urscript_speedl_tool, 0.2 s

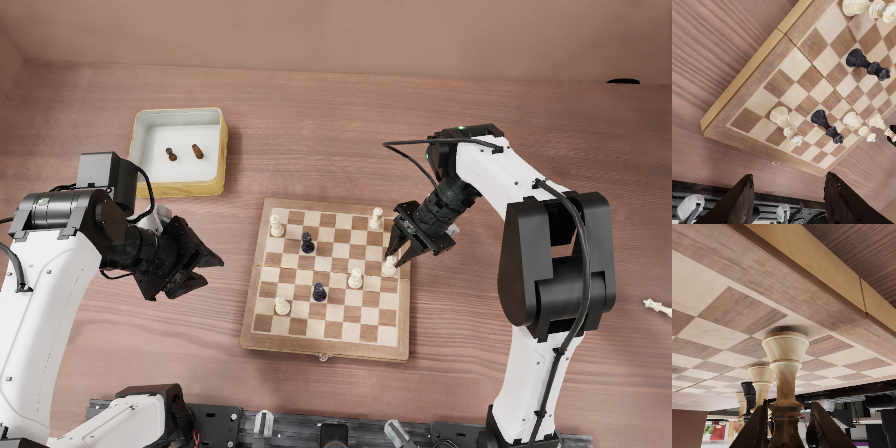R 99 735 281, -52 76 -39, 59 -1 -81, 16. L -189 638 225, 47 88 10, 67 -43 61, 36. Camera 809, 0 90 43, 100 0 0

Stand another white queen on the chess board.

speedl(in_tool([0.000, 0.000, 0.000, 0.00, 0.00, 0.00]), a=5) # right
rq_move(251) # right
speedl(in_tool([0.000, 0.000, 0.000, 0.00, 0.00, 0.00]), a=5) # left
rq_move(161) # left
